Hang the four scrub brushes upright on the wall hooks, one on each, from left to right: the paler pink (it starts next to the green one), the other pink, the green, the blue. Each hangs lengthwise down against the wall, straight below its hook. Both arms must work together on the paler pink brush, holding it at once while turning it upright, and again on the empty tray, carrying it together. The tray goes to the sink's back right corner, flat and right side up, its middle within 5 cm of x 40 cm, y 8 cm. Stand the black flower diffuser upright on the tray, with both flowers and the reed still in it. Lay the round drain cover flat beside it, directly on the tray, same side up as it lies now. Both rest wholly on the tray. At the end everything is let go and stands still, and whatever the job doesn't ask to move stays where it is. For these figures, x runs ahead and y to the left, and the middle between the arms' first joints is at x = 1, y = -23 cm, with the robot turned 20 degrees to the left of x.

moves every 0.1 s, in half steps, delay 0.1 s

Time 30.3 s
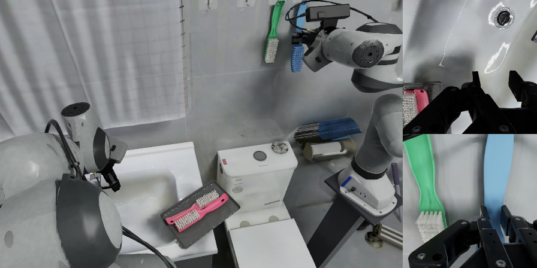C545 R584612487481525595598500519019e715599408 L427700388503600505440498580040e452579282

R498502520520500504490
R499502510510500503490
hold
hold
hold
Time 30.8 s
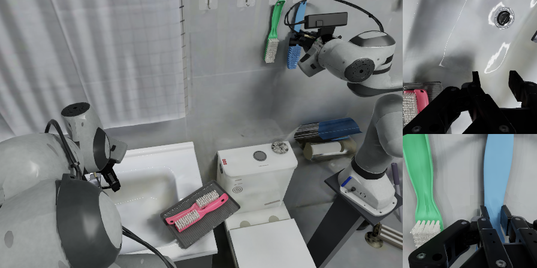C545 R584613490481517597598500520019e714599405 L427700388503600505440498580040e452579282

R501502498500502500522
R503500499500502500522
R503500499500502500522
R503500499500500500514
R507500479500500500506
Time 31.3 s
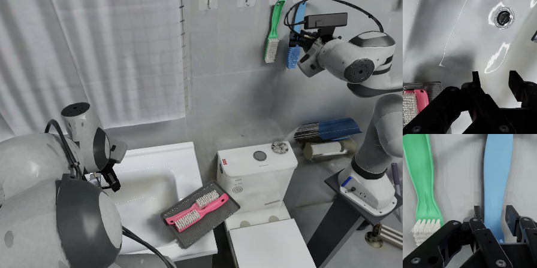C545 R584613489481517597598500519041e715599405 L427700388503600505440498580040e452579282

R510500457
R512510424496504501500
R506522408493508502500
R481550410481516507500
R459574424471522512500
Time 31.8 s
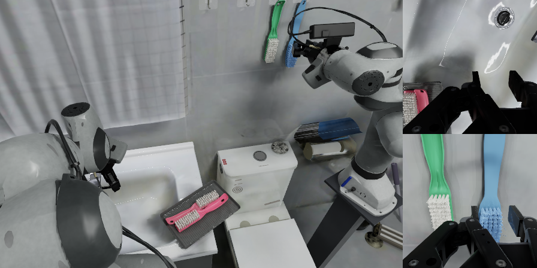C545 R584618471484523596599505515041e711598404 L427700388503600505440498580040e452579282

R440590432465528512500
R439592428466528514500
R442592425466528514500
R442592427464528516500
R441592429464528516500
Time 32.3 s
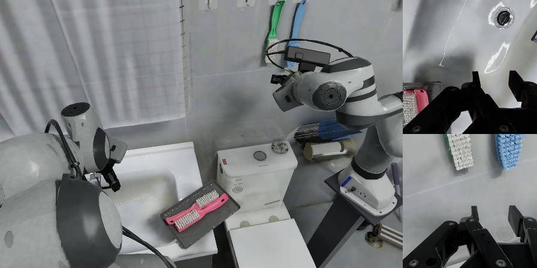C545 R569644452501553585597518487041e685583405 L427700388503600505440498580040e452579282

R439592428464528514500
R442594427466526514500
R438594425464526514500
R439594428464526514500
R438594430464528514500
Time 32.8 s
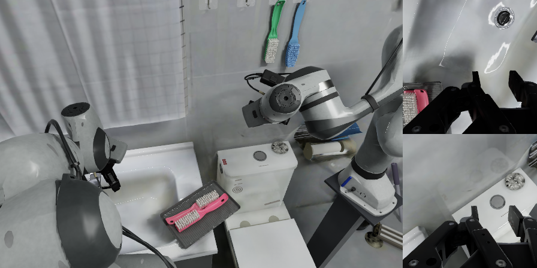C545 R553669432510578561588522458041e659578410 L427700388503600505440498580040e452579282

R437594427465526516500
R437594427465526516500
R439594428464526516500
R437594427464526514500
R437596427464526516500
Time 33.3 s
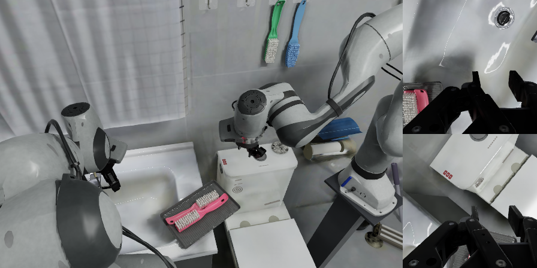C545 R537694413509595530572514432041e638581418 L427700388503600505440498580040e452579282

R437596427464526516500
R445584436468522515500
R449574444473520512500
R464548461480514508500
R478530476488508505500
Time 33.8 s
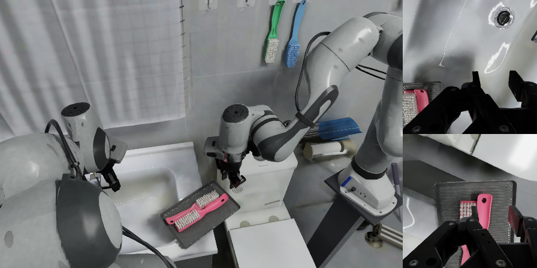C545 R524715396501600502556501417041e623587424 L427700388503600505440498580040e452579282

R490508493495504503500
R497502497
hold
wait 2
R501518504
R502534507
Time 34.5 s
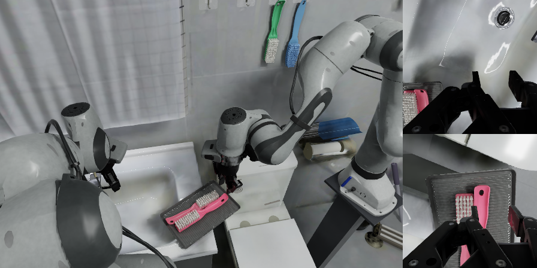C545 R523717396500600500554500416041e618589426 L427700388503600505440498580040e452579282

R505562512500498500500
R504576514
R503564511
R500546506
R499526504502498501500
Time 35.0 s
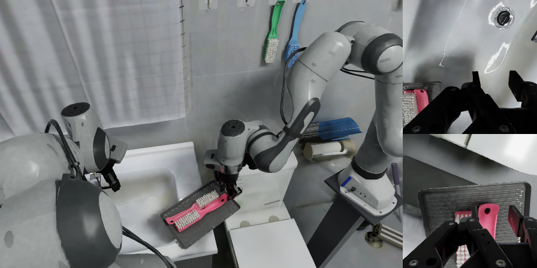C545 R524732398500600499555499417041e612594428 L427700388503600505440498580040e452579282

R500526500
R497524501
R496518501
R496508501
hold
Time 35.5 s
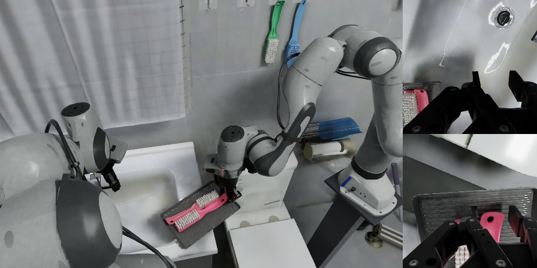C545 R524737398501600499556499417041e609596428 L427700388503600505440498580040e452579282

R497500501502500501460
R497502501502500501460
R500502500500500500461
R500500500500500500470
R500500500500500500475
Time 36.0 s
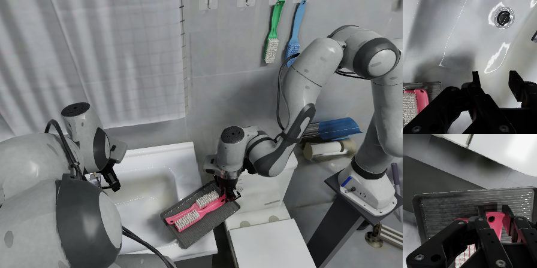C545 R524737398500600500556500417024e609596428 L427700388503600505440498580040e452579282

R500500500500500500476
R500486500500500500476
R500472500
R502446501
R504432501
R504444501
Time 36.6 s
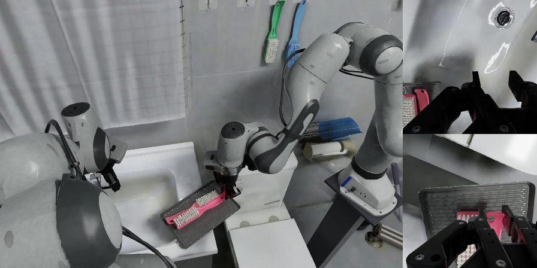C545 R524728398500600500556500417024e613593427 L427700388503600505440498580040e452579282

R504464499
R503490499
R502496501
hold
hold
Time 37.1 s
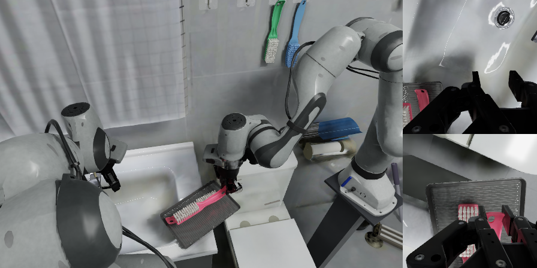C545 R524724398500600500556500417024e619589426 L427700388503600505440498580040e452579282

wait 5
R501478503
R501456504
R509414526508490496490
R513392544515482492490
R516380562520480492490
R515384564520478492490
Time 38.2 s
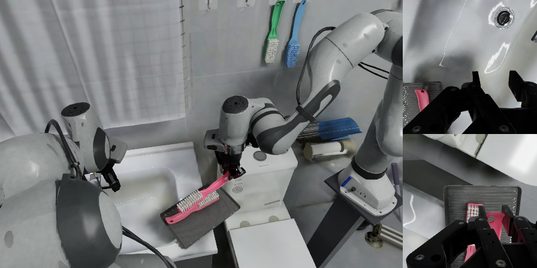C545 R526702407503600509565505424024e629584423 L427700388503600505440498580040e452579282

R517390566522476490490
R512384567522476490490
R513382565522476490490
R512382567522474490490
R511382564524474491490
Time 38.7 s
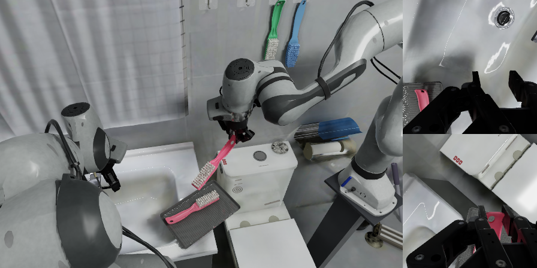C545 R531672424507595530581512443024e642580418 L427700388503600505440498580040e452579282

R510382560524476491490
R512380561524476491490
R512380561524474491490
R510378560524474491490
R511378558524474491490
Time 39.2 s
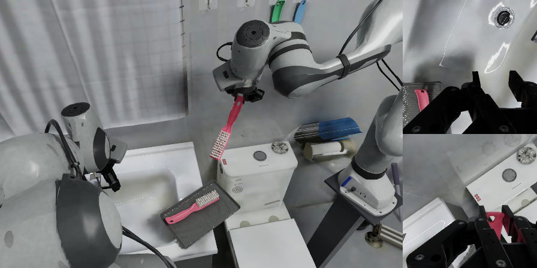C545 R534640439505586551593514467024e650578415 L427700388503600505440498580040e452579282

R511378558524474491490
R511376556524474491490
R513376552525474489490
R513374552525474489490
R513374552524472491490
